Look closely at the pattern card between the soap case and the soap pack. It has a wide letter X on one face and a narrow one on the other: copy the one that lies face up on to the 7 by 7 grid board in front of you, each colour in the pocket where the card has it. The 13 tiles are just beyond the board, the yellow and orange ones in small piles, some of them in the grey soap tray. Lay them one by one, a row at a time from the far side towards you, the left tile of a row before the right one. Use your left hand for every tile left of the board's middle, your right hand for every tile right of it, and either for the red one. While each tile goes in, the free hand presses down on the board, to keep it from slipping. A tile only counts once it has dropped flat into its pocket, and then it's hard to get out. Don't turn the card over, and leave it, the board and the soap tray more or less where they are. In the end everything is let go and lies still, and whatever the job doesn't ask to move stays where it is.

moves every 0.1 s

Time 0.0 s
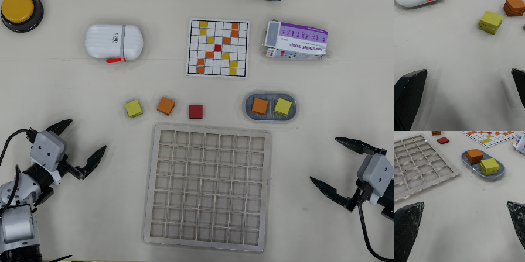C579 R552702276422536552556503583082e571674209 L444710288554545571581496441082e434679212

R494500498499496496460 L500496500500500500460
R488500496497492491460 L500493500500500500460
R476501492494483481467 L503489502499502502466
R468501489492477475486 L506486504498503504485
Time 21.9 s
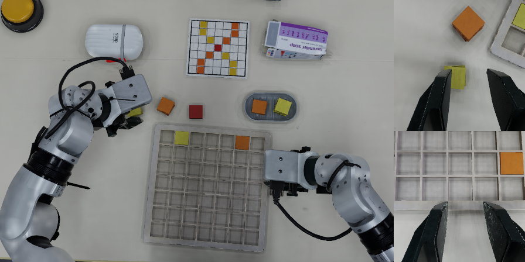C579 R527711270441581505507499600034e574670227 L467708298544589515536498407034e436662248

R499502497 L489507511499492504500
R499502497 L495504506500497502500
R500502497 L499500504
R500501498 L500498503
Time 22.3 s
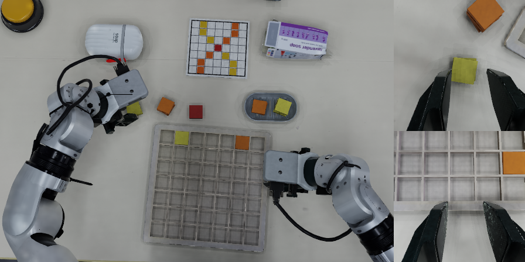C579 R527711269441580504507500600034e574670226 L465710299541590516542497409034e438662249

L501497503
L501497503
L501497503
L501498502
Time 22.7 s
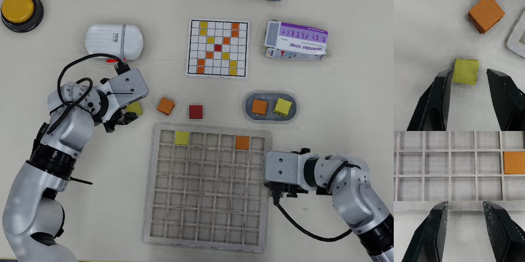C579 R527711269440580504507500600034e574670226 L465710300541590516541498409034e438662249

hold
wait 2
L500499501500505500500
R501500499 L499500501500510500500
R501502499 L499502500500513500500
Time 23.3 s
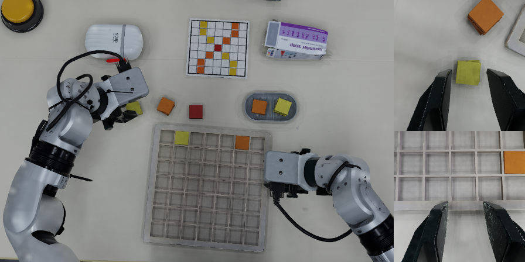C579 R527711269440580504507500600034e574670226 L465709301542590514534499406034e438661250

R501503500 L498505499500513500500
R501506500 L499507499500509500500
R500508500 L499509500500504501500
R500509500 L499508499
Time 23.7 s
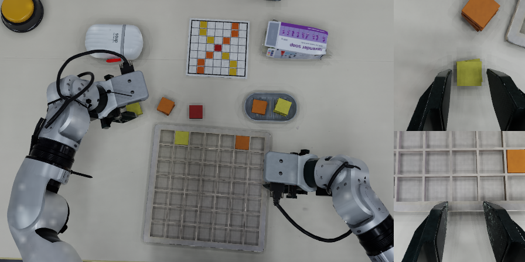C579 R527713269439579504508501600034e573670226 L465711301543590510525499403034e440661251

R501507500 L499507499
R501505500 L499505499
R502505499 L499504499
R502504499 L499502499
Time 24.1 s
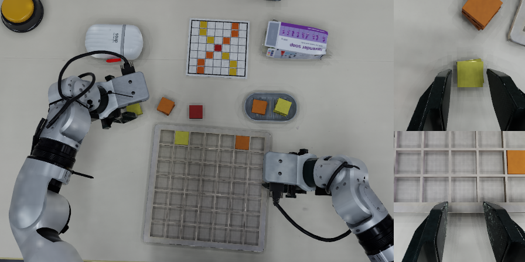C579 R526713269439579504507500600034e573671226 L465712301543590510525499403034e440662251

R502504499 L499502499
R502504499 L499502499
R502504499 L500502499
R502504499
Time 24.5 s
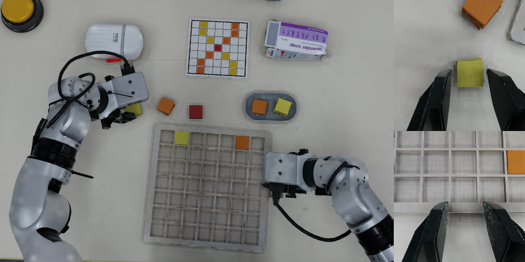C579 R526713269439579504507500600034e573671226 L465713301542590510525499403034e440662251

R502504499
R502504499
R502504499
R502504499 L500500500500500499483
R502504499 L500500500500500499483
R502504499 L500500500500500500491
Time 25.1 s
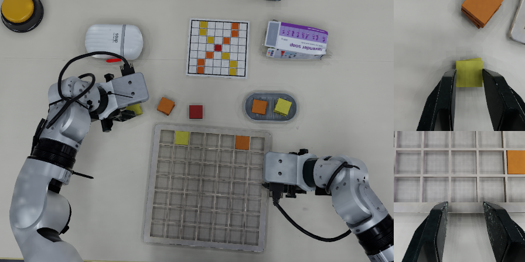C579 R526713269439579504507500600034e573671226 L465713301543590510525499403025e440662251

R502504499 L499500500500500500493
R502504499 L500496500500500500493
R502504499 L500492500500500500493
R502504499 L503487497500501500490
R502504499 L507484495500502499490
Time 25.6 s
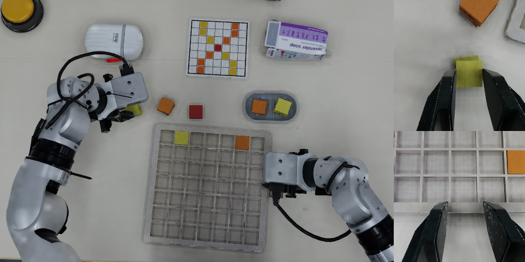C579 R526713269439579504507500600034e573671226 L465711300542590509524499403025e439661250

R502504499 L524487480498509496490
R502504499 L538492466497514495490
R502504499 L549495455496519494490
R502504499 L553496450496521494490
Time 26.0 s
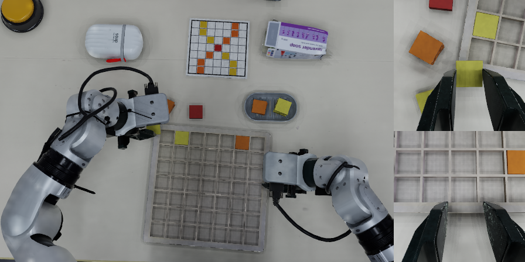C579 R526713269439579504507500600034e573671226 L478709288547588498507494400025e437663248

R502504499 L544498458496517495490
R502504499 L534498466497514495490
R502504499 L518502482498507497490
R502504499 L508505492499503499490
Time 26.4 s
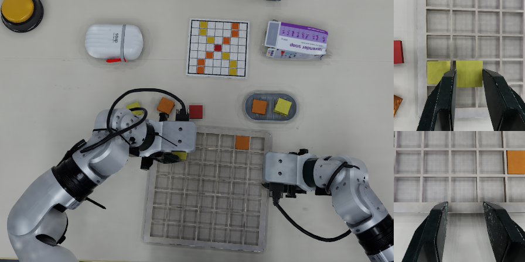C579 R526713269439579504507500600034e573671226 L488709278550586488492491401025e438665247

R502504499 L503507498
R502504499 L501507499
R502504499 L500505499
R502504499 L500502500
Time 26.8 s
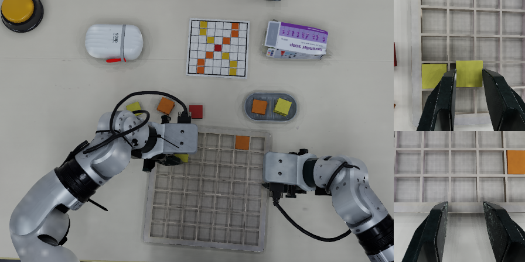C579 R526713269439579504507500600034e573671226 L489711277550585487493490401025e439666247

R502504499
R502504499
R502504499
R502504499
R502504499
R502504499
R502504499 L501503500
R502504499 L501505501
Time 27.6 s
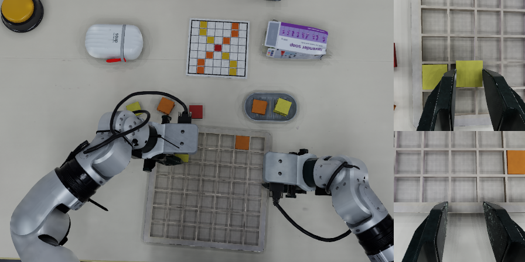C579 R526713269439579504507500600034e573671226 L489711278551585488492490401025e439666247

R502504499 L500505501
R502504499 L499504500
R502504499 L499502500
R502504499 L500501501
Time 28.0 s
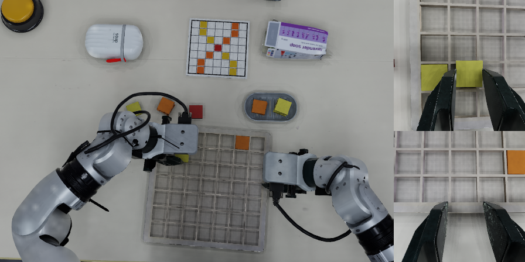C579 R526713269439579504507500600034e573671226 L489713278551585488492490401025e439667247

R502504499 L499500502
R502504499 L499500503
R502504499 L498500504
R502504499 L497500505
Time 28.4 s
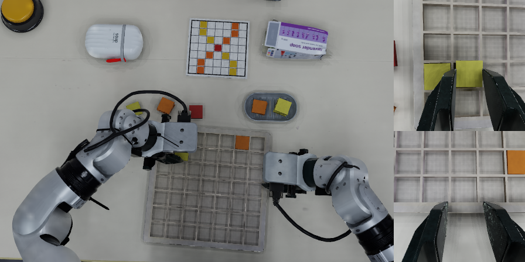C579 R526713269439579504507500600034e573671226 L489713279551585488492490401025e440667247

R502504499 L497500504
R502504499 L498500503
R502504499 L499500502
R502504499
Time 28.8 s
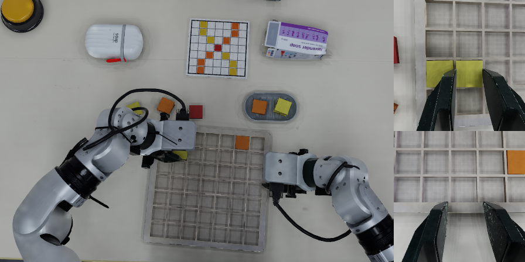C579 R526713269439579504507500600034e573671226 L488713279551585487492490401025e440667247

R502504499
R502504499
R502504499
R502504499
R502504499
R502504499
R502504499 L499499501500500500514
R502504499 L499499501500500500510
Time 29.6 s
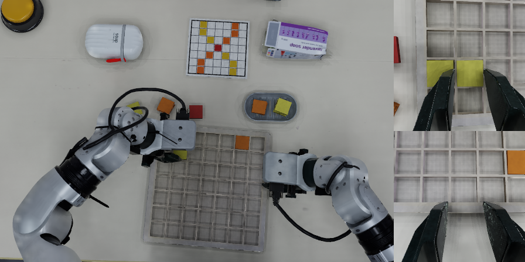C579 R526713269439579504507500600034e573671226 L488713280550585488492490401031e440666248

R502504499 L500497500500500500505
R502504499 L500494498
R502504499 L497491496500501498500
R502504499 L494490494501501497500
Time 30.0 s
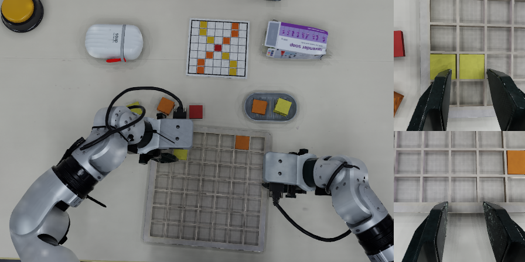C579 R526713269439579504507500600034e573671226 L486712280550586489493492401034e438666246

R502500499 L481492487503501494500
R502495499 L472494480505501491500
R501487507499501497500 L476496483506501490500
R500480516499501496500 L488495489506502491500
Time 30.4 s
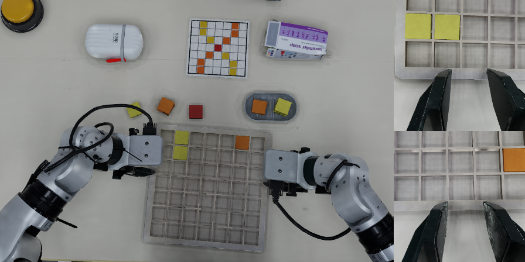C579 R527711271441581505508500600034e572670229 L476712274555583494494496400034e429664237

R498481538499502494500 L498497496504502494500
R497489552497504491500 L501499498502502496500
R499498562497507489500 L503499499500501497500
R502505562496508487500 L502500498
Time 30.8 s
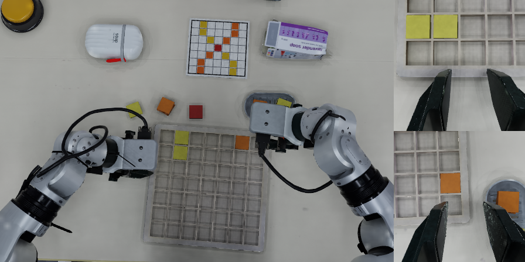C579 R523705291448585507512499599034e565667245 L475712274557582496493500400034e428664235

R505509546496506490500 L502500497
R507509530497504492500 L502500497
R507507513499502495500 L502500497
R503502507 L502499498
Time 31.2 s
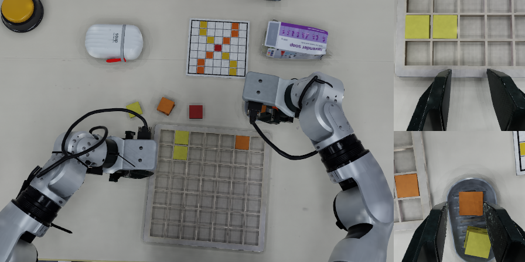C579 R524709300456589506517502598034e557664254 L475712274558581496493500400034e428665235

R501499504 L501499498
R499497504
R499497504
R499496504
